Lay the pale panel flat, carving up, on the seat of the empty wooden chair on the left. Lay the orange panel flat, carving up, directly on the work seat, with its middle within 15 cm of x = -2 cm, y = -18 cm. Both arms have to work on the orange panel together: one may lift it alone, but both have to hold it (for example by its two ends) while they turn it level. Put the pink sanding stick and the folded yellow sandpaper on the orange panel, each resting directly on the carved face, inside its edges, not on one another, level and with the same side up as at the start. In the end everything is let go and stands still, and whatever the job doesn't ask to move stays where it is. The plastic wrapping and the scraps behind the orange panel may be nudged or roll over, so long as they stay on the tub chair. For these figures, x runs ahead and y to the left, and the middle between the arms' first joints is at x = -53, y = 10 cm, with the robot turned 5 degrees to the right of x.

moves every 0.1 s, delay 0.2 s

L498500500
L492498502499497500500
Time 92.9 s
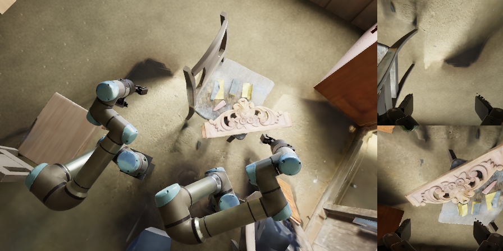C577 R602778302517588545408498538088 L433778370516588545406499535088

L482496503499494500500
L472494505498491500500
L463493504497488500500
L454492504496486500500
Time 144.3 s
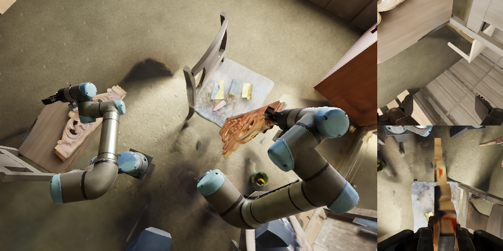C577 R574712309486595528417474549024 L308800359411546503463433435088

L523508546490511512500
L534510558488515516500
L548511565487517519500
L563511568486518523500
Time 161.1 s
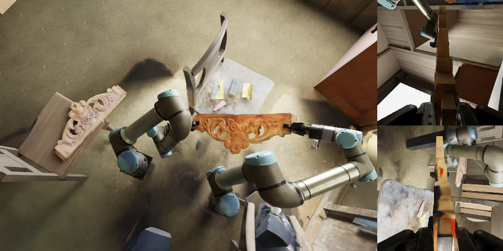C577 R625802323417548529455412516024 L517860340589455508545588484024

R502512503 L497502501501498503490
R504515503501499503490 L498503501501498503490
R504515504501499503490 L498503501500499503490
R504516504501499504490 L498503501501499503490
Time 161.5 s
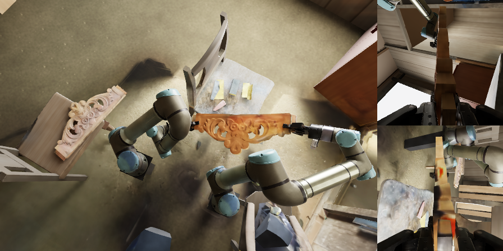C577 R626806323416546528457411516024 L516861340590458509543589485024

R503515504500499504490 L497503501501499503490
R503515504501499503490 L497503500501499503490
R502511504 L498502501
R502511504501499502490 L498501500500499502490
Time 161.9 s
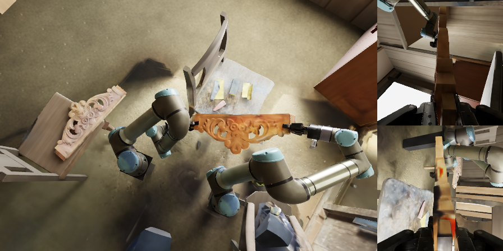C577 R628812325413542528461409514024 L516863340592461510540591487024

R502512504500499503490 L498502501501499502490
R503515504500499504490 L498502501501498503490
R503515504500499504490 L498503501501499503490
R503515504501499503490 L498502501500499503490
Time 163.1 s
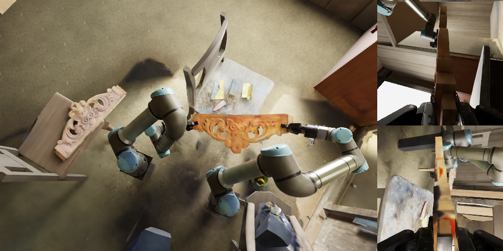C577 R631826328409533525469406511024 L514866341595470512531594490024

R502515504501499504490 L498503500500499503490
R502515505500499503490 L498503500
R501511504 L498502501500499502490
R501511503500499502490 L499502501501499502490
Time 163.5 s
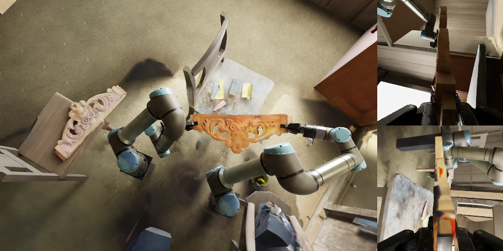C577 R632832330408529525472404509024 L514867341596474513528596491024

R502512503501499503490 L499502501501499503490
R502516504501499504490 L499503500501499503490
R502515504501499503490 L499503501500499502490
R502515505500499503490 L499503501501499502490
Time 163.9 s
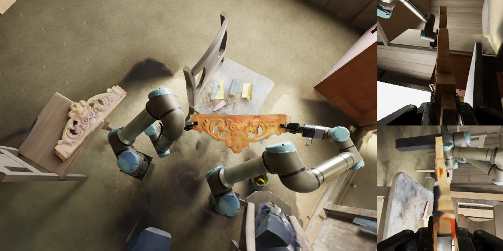C577 R633837331406526524475404508024 L514868341596476514525597492024

R502515505500499503490 L499503501501499502490
R502515504500499503490 L499503500501499503490
R501511503 L499502500
R501511503501500503490 L499502501500499502490
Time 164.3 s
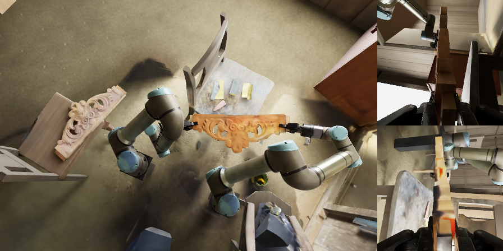C577 R634842332405523523478403507024 L514870342597479514522597493024

R501512504501499503490 L499503501501499502490
R501515505501499504490 L499503501501498503490
R502515504500499503490 L500503500501498503490
R502516504500499503490 L500503500500499503490
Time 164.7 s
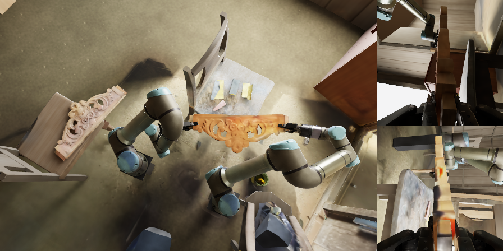C577 R635847334405520522481402506024 L514871342597482516519598495024

R501515504500499503490 L500503501500499503490
R501515505500499503490 L499503501
R500511503 L499502501501499502490
R500511504500499503490 L499502500
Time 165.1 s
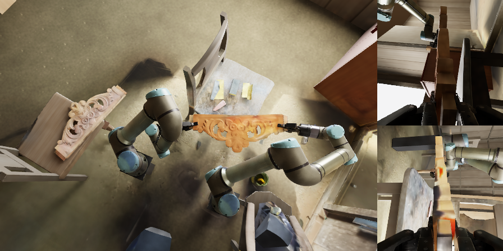C577 R636852335404517521484401505024 L514872342597485517516599495024

R501512503501499503490 L500503500501499502490
R501515504501499503490 L500503500501499502490
R501515504500499503490 L500504501501499503490
R501515505500499503490 L500503501501499503490
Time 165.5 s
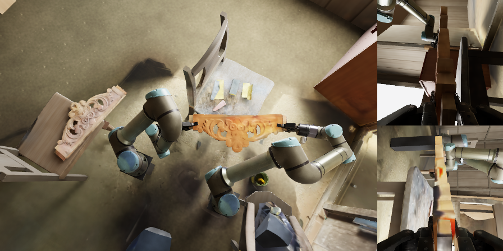C577 R636857336403514520487401504024 L514873342598487518514599496024

R501516505500499503490 L500503501500499503490
R501515504501499503490 L500503501500499503490
R500511503 L499502500
R500511503500499503490 L500503500501499502490
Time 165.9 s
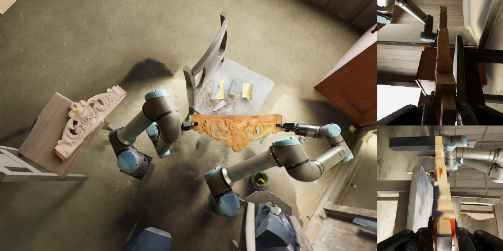C577 R637863338402511519490401503024 L514875342598491519510599497024

R500512503 L500503500
R501515504500499503490 L500504501501499503490
R500513504501499503490 L500503501
R501513504501499503490 L501503501501499502490
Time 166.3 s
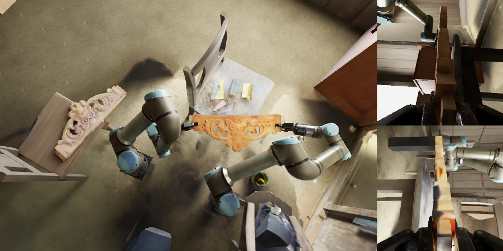C577 R638867339402508518492400503024 L514876342598493519507600498024

R500511503 L500503500500499502490
R500510502500499502490 L500502500
R499508502 L500502500500499502490
R500508502500499502490
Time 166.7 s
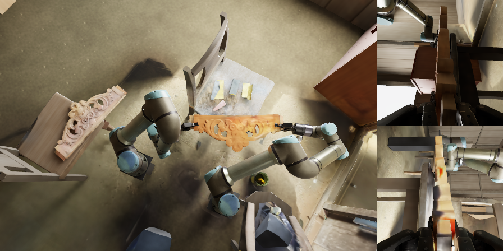C577 R638871340402505518495400502024 L514877342598496520504600498024

R500507502 L500501500
R499506502 L500501500
R499505502500500502490 L500501501501499501490
R500505501
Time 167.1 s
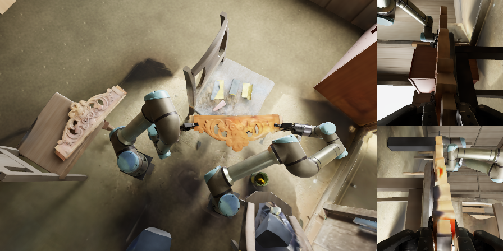C577 R638874341402504517496400502024 L514878342598497521504600499024

R500505502 L500501500
R499504501
R499504501500499501490 L500501500
R499504501 L500501501500500501490
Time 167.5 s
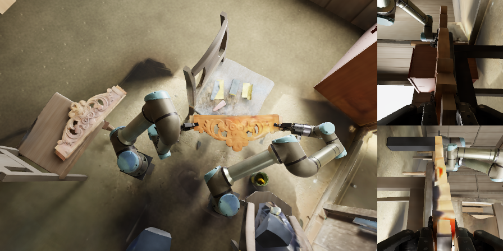C577 R638876341401503517497400501024 L515878342598497522503600500024

R499504501
R499503501
R500502501500500501490
R500502501 L500501500
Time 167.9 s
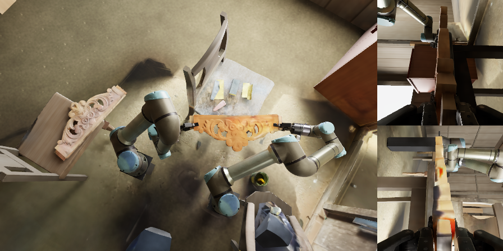C577 R638877342401502516498400501024 L515878343598498522502600500024

R500503501 L500501500500499501490
R499503501
R499503501500500501490 L500501500
R499503501
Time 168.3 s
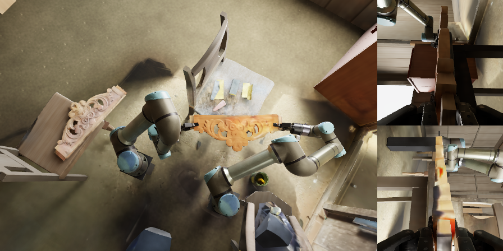C577 R639878342401502516498400501024 L515878343597499522501600500024

R499503501 L500502500
R500503501500500501490 L500502500500500501490
R500503501
R500502501
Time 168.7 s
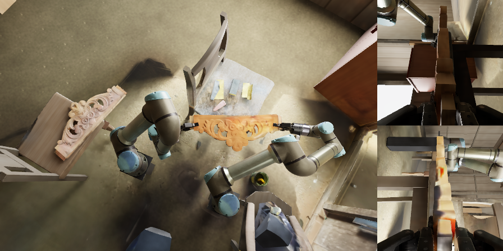C577 R639879342401501516499400501024 L515879343597499522501600500024

hold
hold
hold
R500501500500500501540 L500501500500500501540
R500501500500500501540 L499501500500500501540
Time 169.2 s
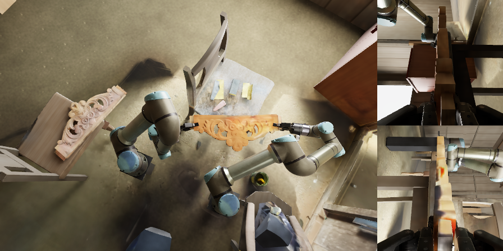C577 R639879343401501516500400501024 L515879343598499522501600500024

R501501500500500500540 L498501500500500501540
R502501499500500500540 L497499499500500500540
R508500499500500499540 L492499498500500500540
R513498498500500499530 L488498496500500500528
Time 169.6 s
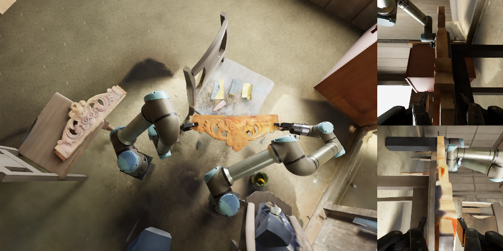C577 R639879343401500516500400501058 L514879343598500522500600500060

R516498497500500498518 L484499496500500500515
R516498497499499499505 L484499495
R516498497499499498500 L484499496
R516498497 L484498495
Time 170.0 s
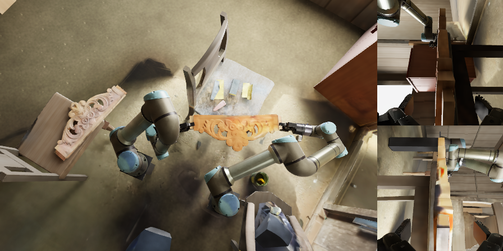C577 R644879342401503516497400501088 L509878342597499522501600500087

R516498497500500498500 L484499496
R514499497 L486499496
R515493497499500494500 L485493496500500501500
R518486497498500490500 L483485495499500502500
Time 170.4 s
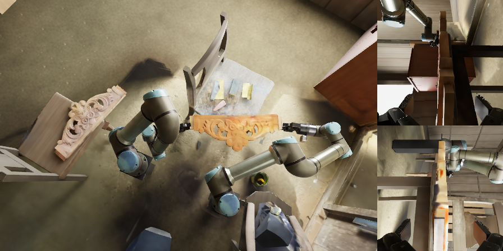C577 R650878341401505515495400501088 L504878340597499522501600500087

R516468498498500484500 L485474496499500504500
R512454498498500483500 L489468497499500505500
R500443499498500480500 L495463498499500505500
R492442500497500479500 L497463499499500505500
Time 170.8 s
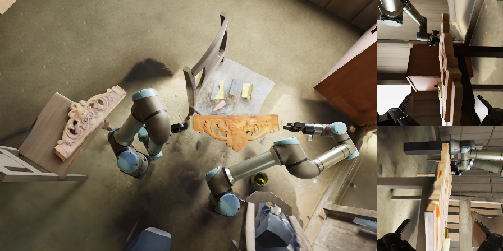C577 R655869340404521515479402504088 L499870339597504522496600499087

R482443502497500478500 L501463500499500505500
R479445503497500478500 L502462501499500505500
R477452503498500478500 L503463501499500504500
R477458502498500478500 L503463501499500503500
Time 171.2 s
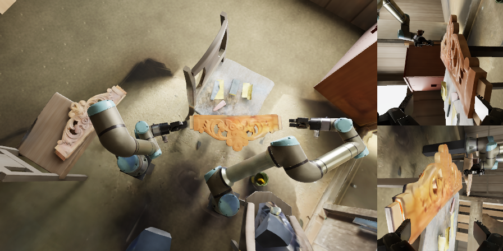C577 R650849341413547514454412509088 L498857339597511522489599498087

R486476501498500487500 L502478500
R494489500499500495500 L501490500
hold
hold
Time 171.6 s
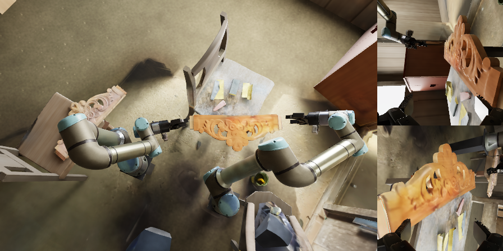C577 R645838342423563512438422511088 L499847339597513522487599497087

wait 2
R498502503499499499500
R494510510497497495500
R488520521493495490500
R482530532491494485500
R476536543489494481500
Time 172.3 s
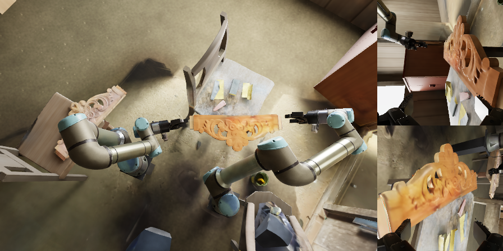C577 R643841345426567508434426512088 L499848339597514522487599497087

R472539552490494477500
R467539560491495474500
R463536566494497472500
R458531570497499471500
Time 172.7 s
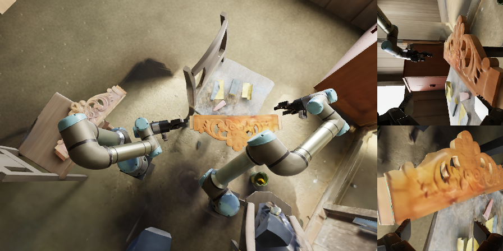C577 R634855363447585493415449515088 L499847339597514522487599497087

R455525570501501472500
R453519567504502474500
R453513561507503478500
R457507551507504482500
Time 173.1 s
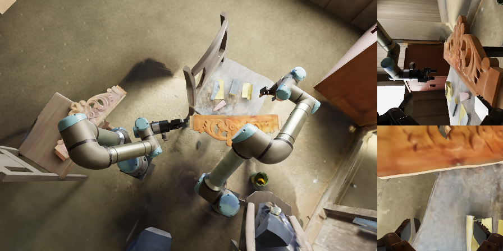C577 R619864389481598491403482516088 L499847339597514522487599497087

R464504538507504487500
R477502523504502492500
R489501510502501497500
R498501503
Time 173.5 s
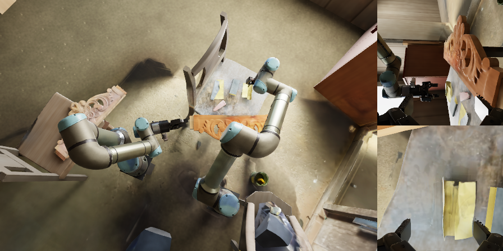C577 R606866405499600500402499520088 L499847339597514522487599497087

hold
hold
hold
hold
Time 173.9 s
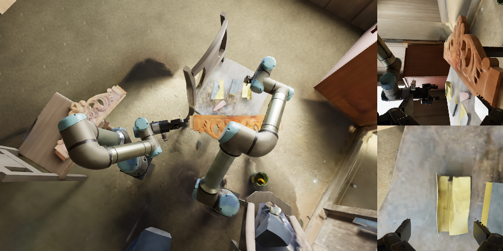C577 R606866406500600500402500520088 L499847339597514522487599497087

R500503495500500500460
R501507490500499500460
R501508487500499500460
R501505489501499499460
R500504490501500499460
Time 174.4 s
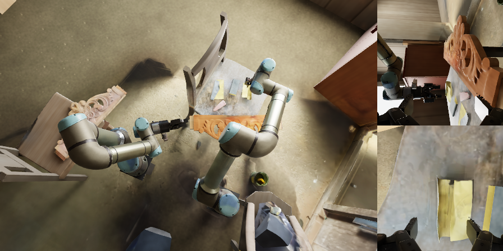C577 R606869403499600499402500519056 L499847339597514522487599497087

R501504490501500499469
R502503491500500500481
R501501495
R500502497
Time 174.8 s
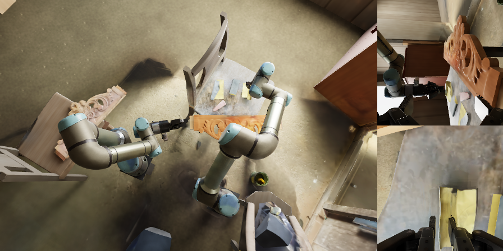C577 R606871399500600500402500519016 L499847339597514522487599497087

R500503498
R500505498
R500505498
R500506498
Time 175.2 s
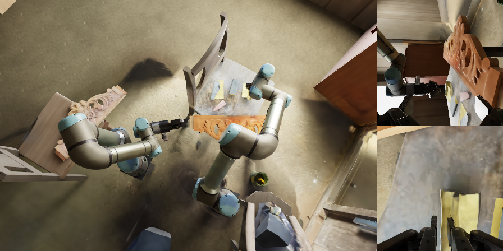C577 R606873399500600500402500519016 L499847339597514522487599497087

R500506498
R500505498
R500505498
R500504498
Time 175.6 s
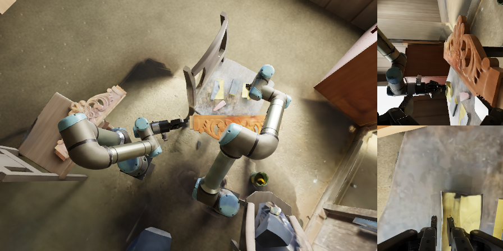C577 R606874398500600500402500519016 L499847339597514522487599497087

R500504499
R500504499
R500504499
R500503498
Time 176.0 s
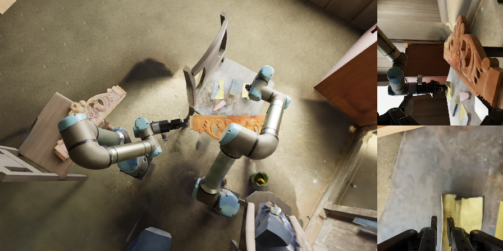C577 R606876398500600500402500519016 L499847339597514522487599497087

R500503498
R500503499
R500503499
R500504499
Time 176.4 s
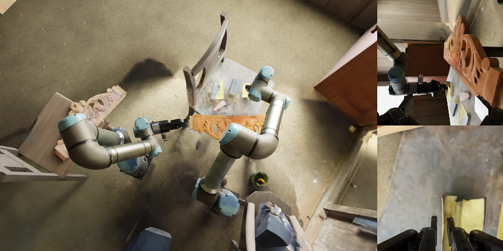C577 R606877397500600500402500519016 L499847339597514522487599497087

R500504499
R500503499
R499503498
R500503498
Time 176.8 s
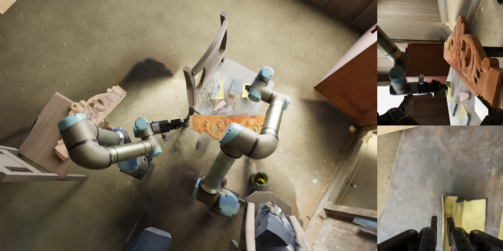C577 R606878397500600500402500519016 L499847339597514522487599497087

hold
hold
hold
hold
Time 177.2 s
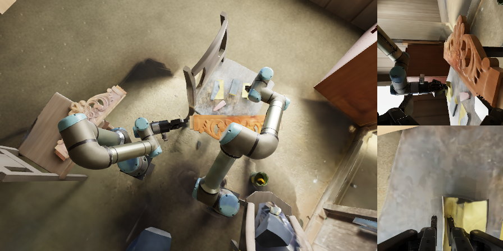C577 R606878397500600500402500519016 L499847339597514522487599497087

R499500500500499500484
R499500500501499500484
R500500500501500500485
hold
R501497501
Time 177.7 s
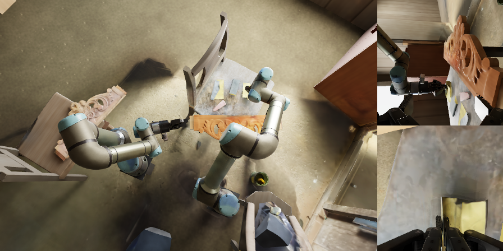C577 R606879397500600500402500519004 L499847339597514522487599497087

R500498501
hold
hold
hold
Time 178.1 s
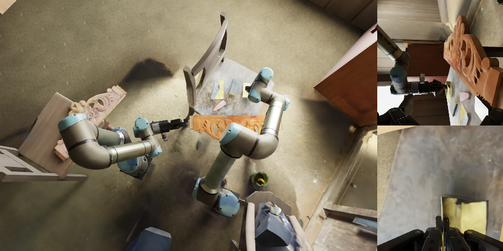C577 R606879397500600500402500519004 L499847339597514522487599497087

hold
R500493500
R500486500
R497470492
R495459485
R496469487
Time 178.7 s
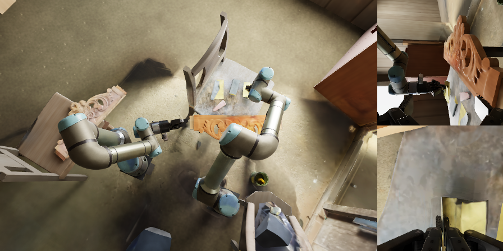C577 R606874396500600501402500519004 L499847339597514522487599497087

R499488494
hold
hold
hold
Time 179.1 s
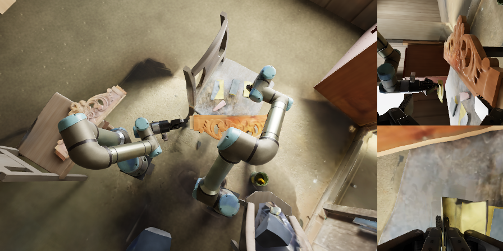C577 R605866393500600501402500519004 L499847339597514522487599497087

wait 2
R499501496
R497501486
R494499471
R491497456
R487498443
R483501434
